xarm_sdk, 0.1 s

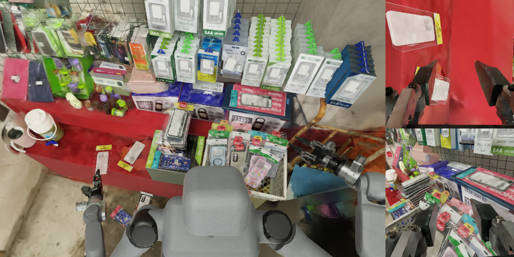R 329 -351 638, 68 68 -28, 70 -71 -2, 44. L 325 623 186, 86 26 -43, 46 -7 88, 47. Camera -93 41 1512, 48 2 -88, 2 -100 -2
right.set_servo_cartesian([328.7, -351.3, 638.4, -176.8, -74.0, 41.7])
right.set_gripper_position(420)
left.set_servo_cartesian([325.4, 622.9, 186.5, 116.0, -10.2, 101.9])
left.set_gripper_position(449)

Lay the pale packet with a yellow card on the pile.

left.set_servo_cartesian([325.6, 638.6, 128.3, 117.5, -3.2, 113.8])
left.set_gripper_position(442)
